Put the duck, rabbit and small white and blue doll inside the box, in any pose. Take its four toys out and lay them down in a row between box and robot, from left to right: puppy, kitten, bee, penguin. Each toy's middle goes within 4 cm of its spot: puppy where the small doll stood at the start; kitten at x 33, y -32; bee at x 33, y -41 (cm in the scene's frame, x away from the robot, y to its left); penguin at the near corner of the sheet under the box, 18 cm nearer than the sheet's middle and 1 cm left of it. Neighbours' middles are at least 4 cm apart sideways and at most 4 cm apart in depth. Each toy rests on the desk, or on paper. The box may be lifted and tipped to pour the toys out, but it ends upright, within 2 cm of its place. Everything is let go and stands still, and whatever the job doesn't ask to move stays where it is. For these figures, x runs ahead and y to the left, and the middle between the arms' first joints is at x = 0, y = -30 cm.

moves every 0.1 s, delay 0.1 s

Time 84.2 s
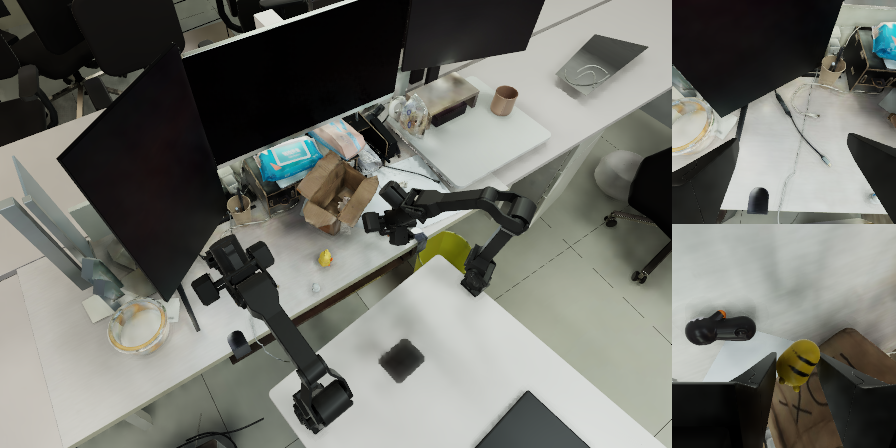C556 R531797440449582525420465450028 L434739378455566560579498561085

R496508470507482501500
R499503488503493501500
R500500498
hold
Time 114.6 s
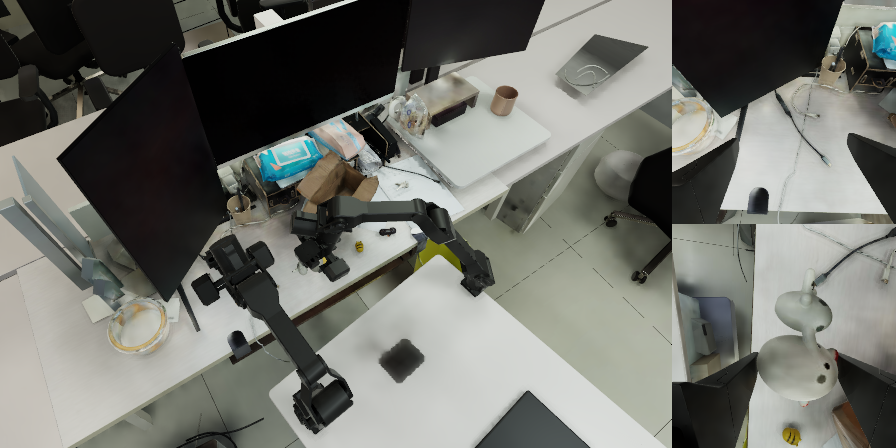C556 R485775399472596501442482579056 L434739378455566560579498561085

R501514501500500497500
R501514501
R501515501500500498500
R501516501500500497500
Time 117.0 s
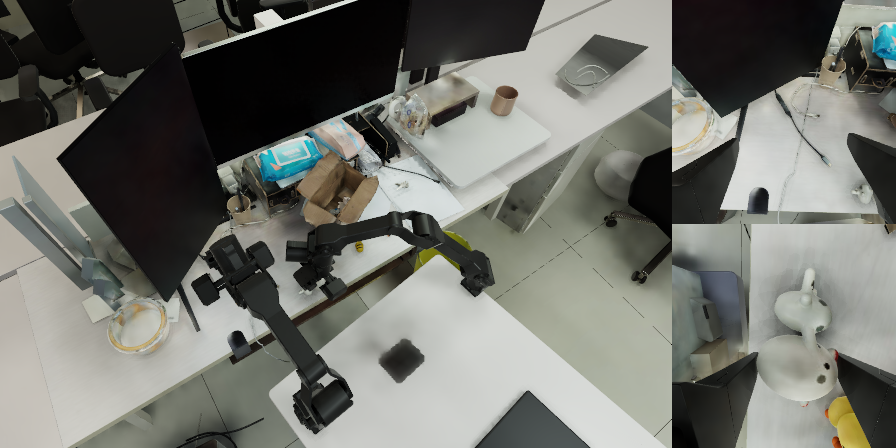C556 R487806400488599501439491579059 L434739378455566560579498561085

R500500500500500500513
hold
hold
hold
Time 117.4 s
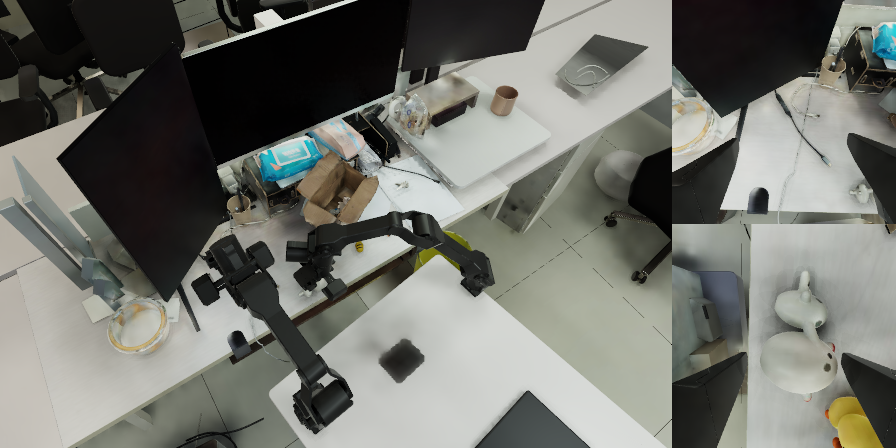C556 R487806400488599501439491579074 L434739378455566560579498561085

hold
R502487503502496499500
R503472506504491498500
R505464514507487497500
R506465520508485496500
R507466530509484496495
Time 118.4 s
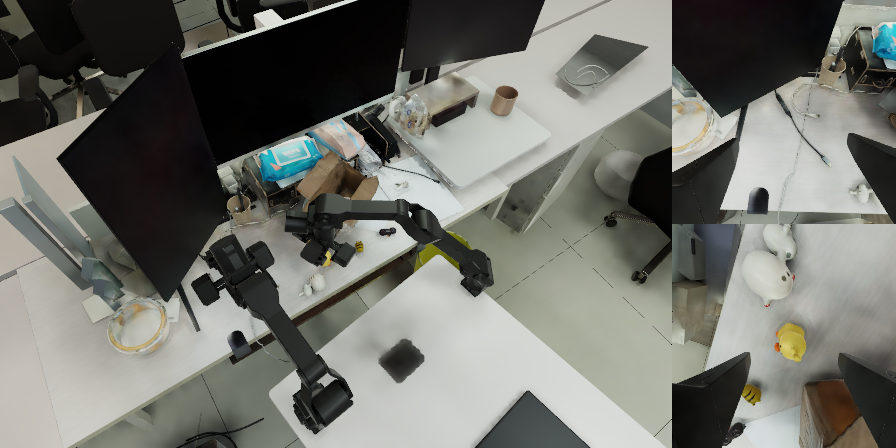C556 R491786414494599513417488555063 L434739378455566560579498561085

hold
hold
hold
R501502504502496500500
R503507511506489498500
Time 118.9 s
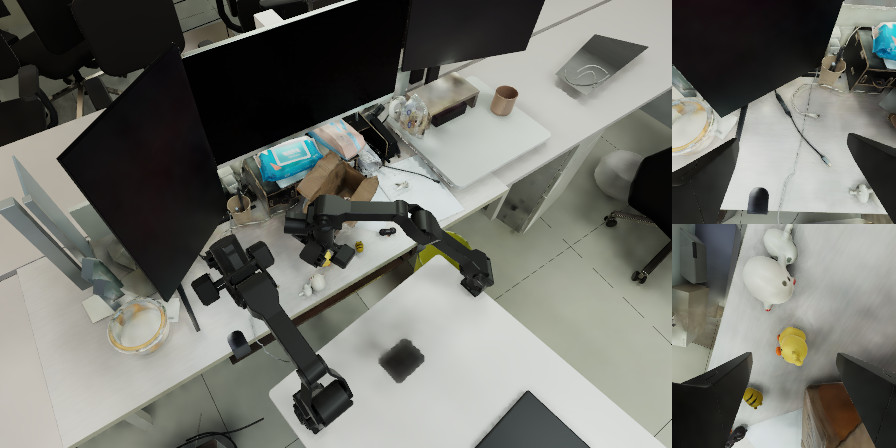C556 R491786414494599513417488555066 L434739378455566560579498561085

R505512516509483495500
R504510514508485495500
R502504506504492498500
hold
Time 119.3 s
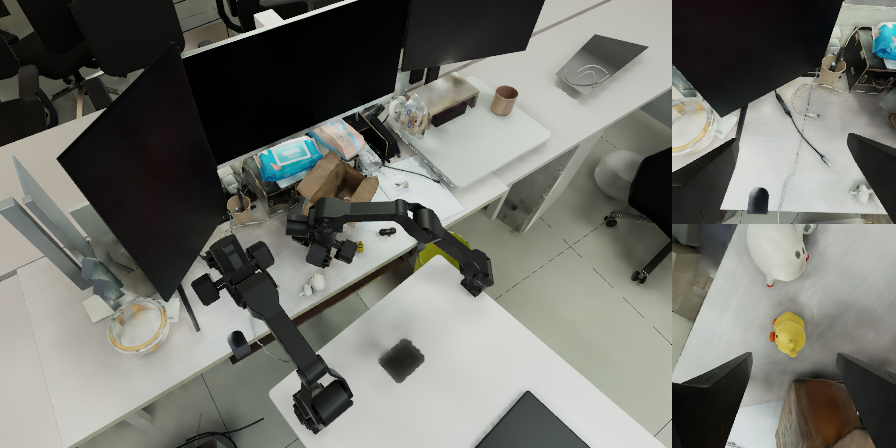C556 R492789419496598521408488537066 L434739378455566560579498561085

hold
hold
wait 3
R501507500
R500511501
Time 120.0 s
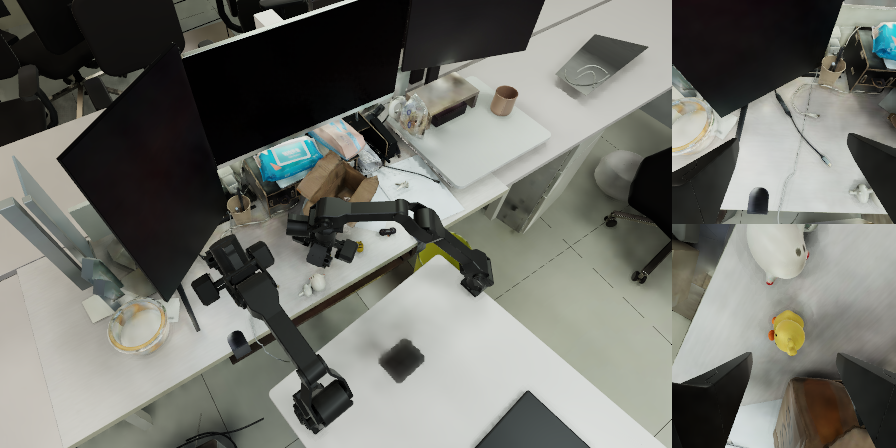C556 R492790419496598521408488537066 L434739378455566560579498561085

R500512502
R500510502
R500509501
R499505500
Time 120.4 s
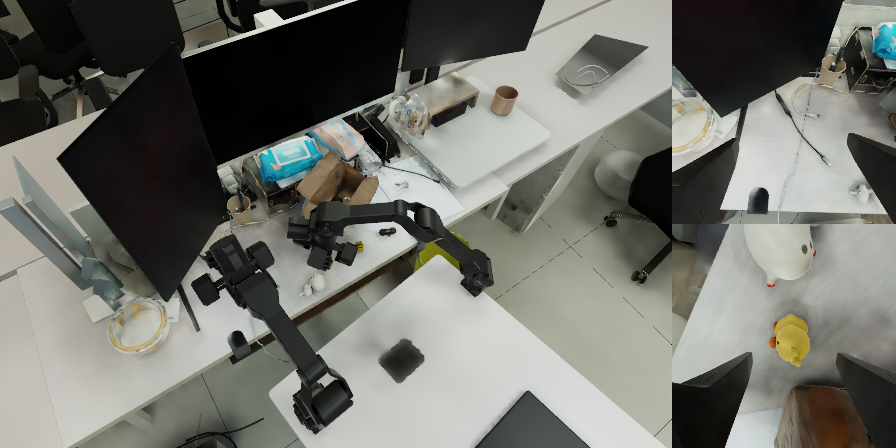C556 R492794420496598521408488537066 L434739378455566560579498561085

R500505501
R500507502
R500507501
R500506501
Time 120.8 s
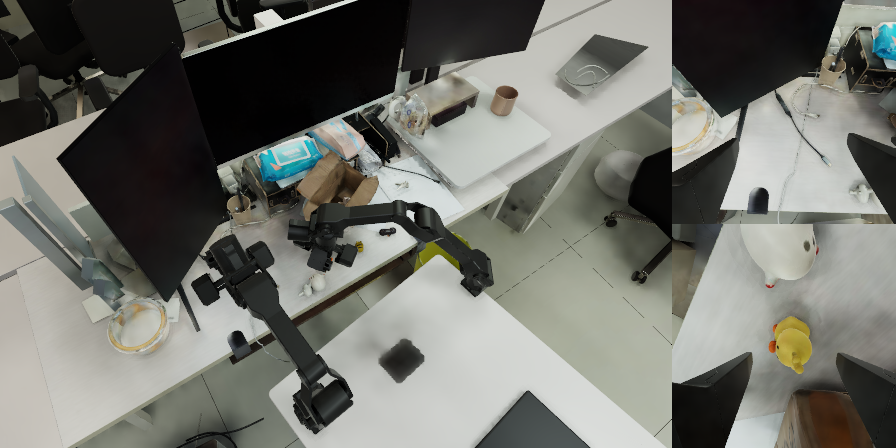C556 R492797420496598521408488537066 L434739378455566560579498561085

R500506501
R499505502
R499505501
R500504501
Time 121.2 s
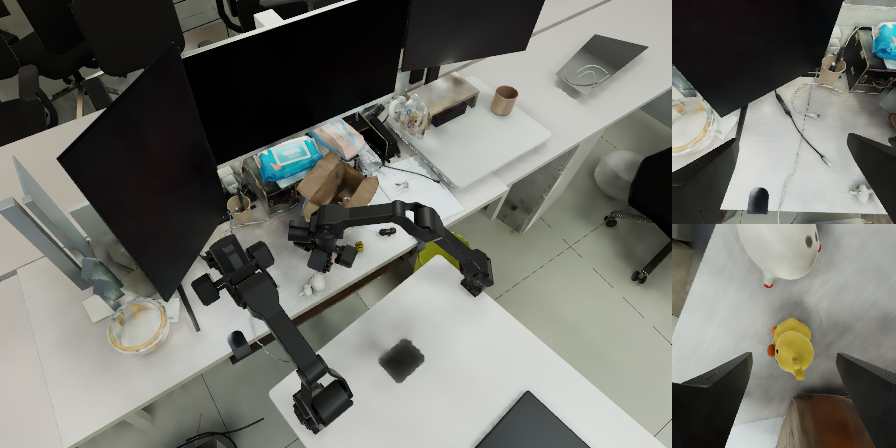C556 R492799421495598521408488537066 L434739378455566560579498561085

R500505500
R500504501
R499503501
R500504501
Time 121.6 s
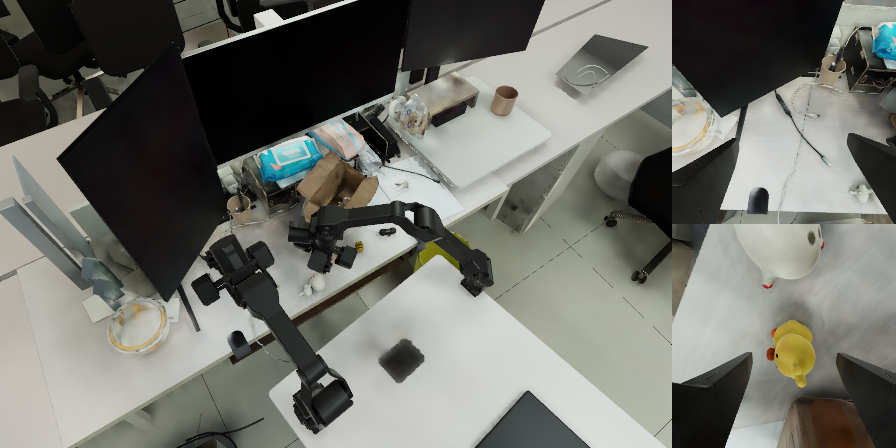C556 R492800421496598521408488537066 L434739378455566560579498561085

R500504501
R500504501
R499503501
R500503500
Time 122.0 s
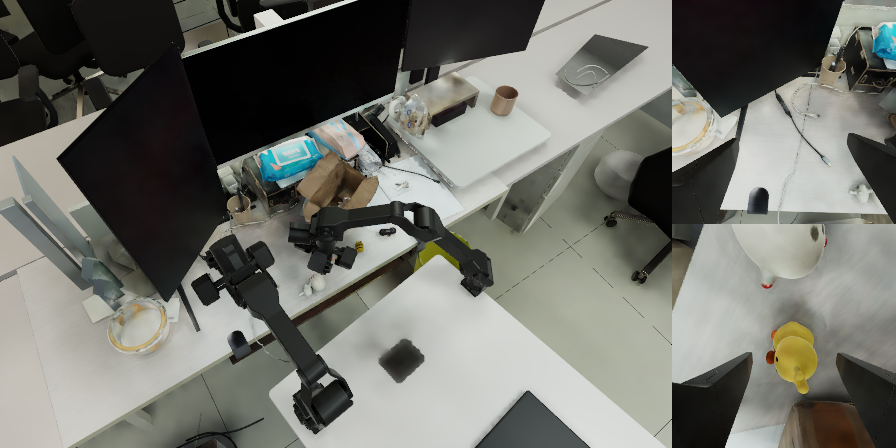C556 R492802421496598521408488537066 L434739378455566560579498561085

R500503501
R500502500500500500495
R500501500500500500495
R500500500500500500490
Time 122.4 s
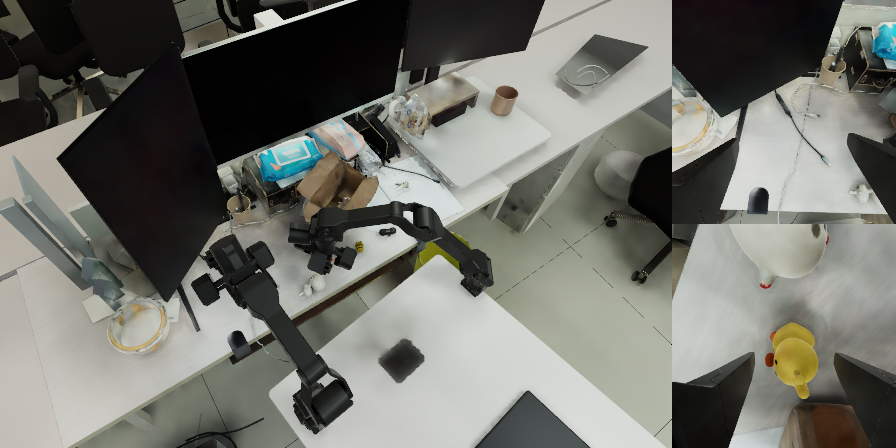C556 R492803421496598521408488537061 L434739378455566560579498561085

R500500500500499500490
R500500500500499500490
R500500500500500500490
R499500500500500500490
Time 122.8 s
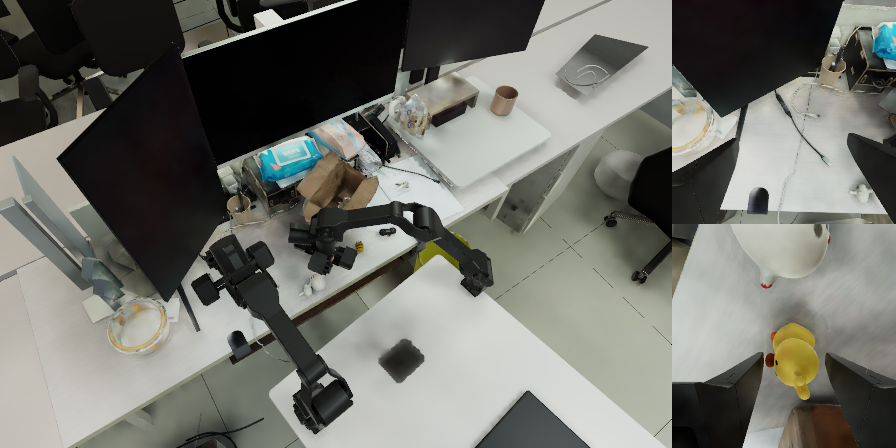C556 R492803421496598521408488536041 L434739378455566560579498561085

R499500500500500500490
R500500500500500500490
R501499500500500500490
R500500500500500500490
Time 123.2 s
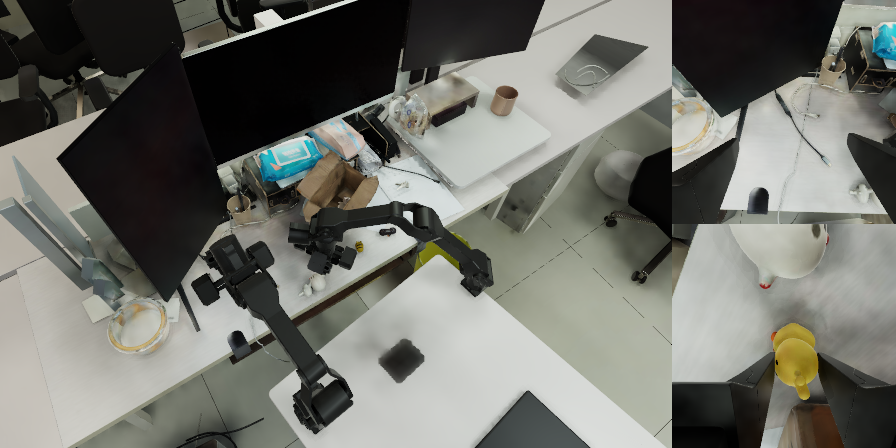C556 R492803421496598521408488536030 L434739378455566560579498561085

R500500500500500500495
R499500500500500500490
R500500500500500500495
R500500500500500500495
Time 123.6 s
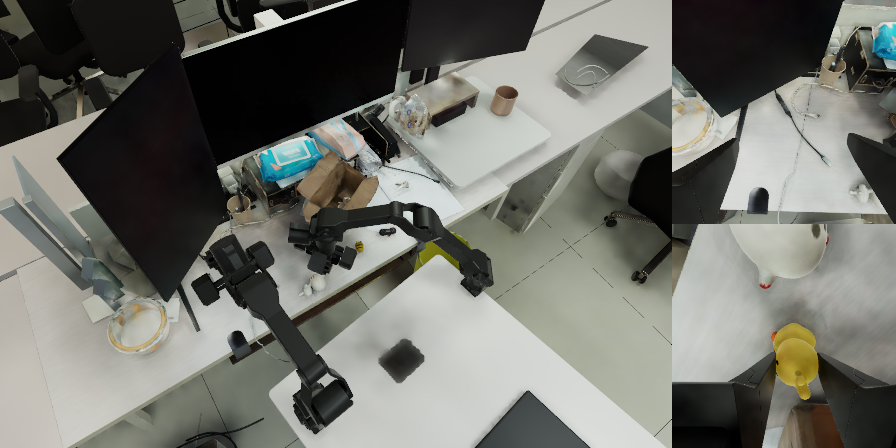C556 R492803421495598521408488536028 L434739378455566560579498561085

R501500500500500500495
R500500500500500500505
hold
hold
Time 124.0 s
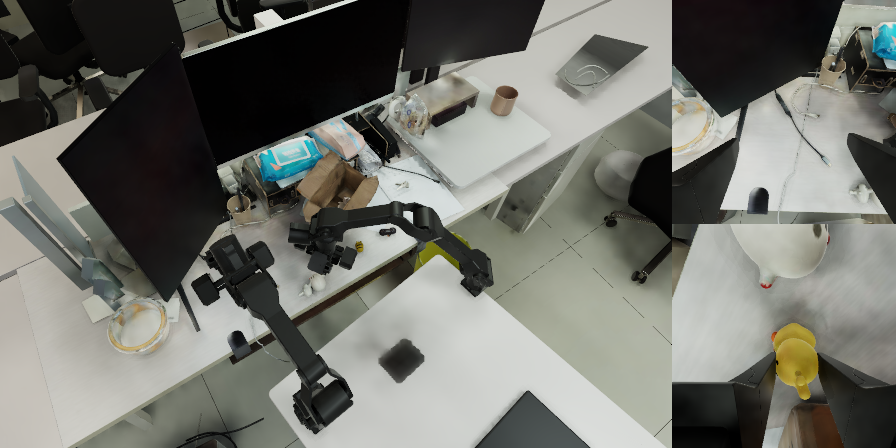C556 R492803421495598521408488536029 L434739378455566560579498561085

hold
hold
R499486496499503503500
R498471492498507507500
R495462488496512511500
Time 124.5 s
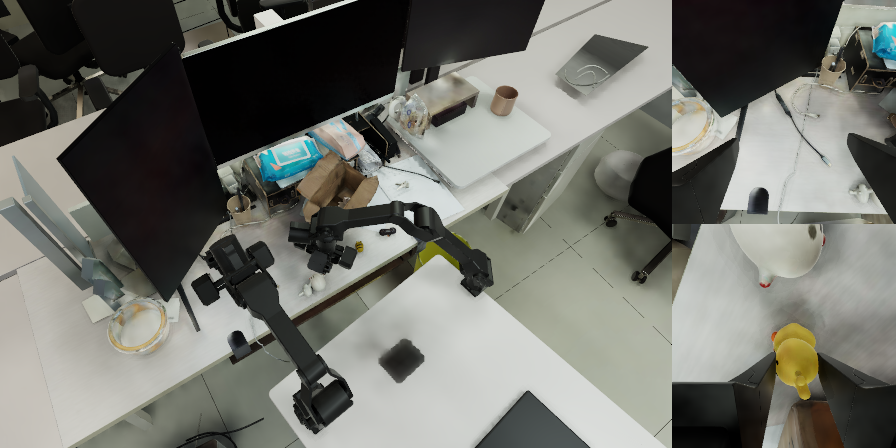C556 R492798421493597521410485540029 L434739378455566560579498561085

R494463485495514512500
R495463485494515511500
R496462486493515511500
R498460490492515511500
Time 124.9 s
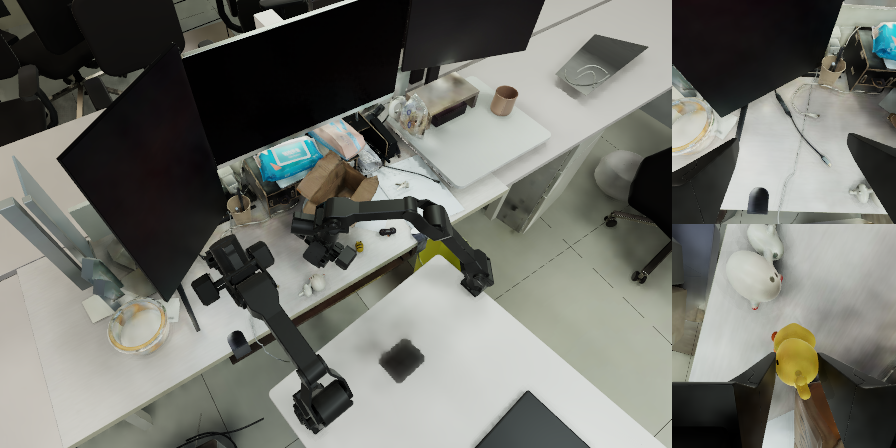C556 R490783415481597517423475559029 L434739378455566560579498561085

R500460493492515511500
R503458499492515511500
R505458505492516510500
R508462516492516509500
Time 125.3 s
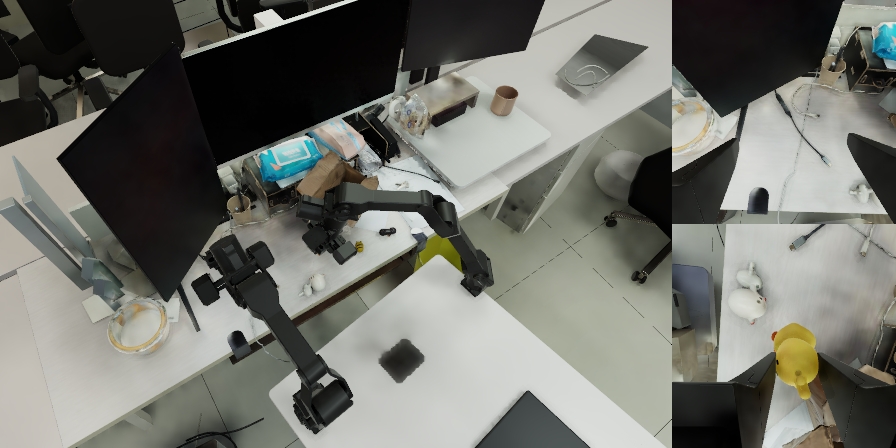C556 R490769414471595512439472574029 L434739378455566560579498561085

R511465523492516509500
R509478522494512506500
R505490516496508504500
R504496512497505502500
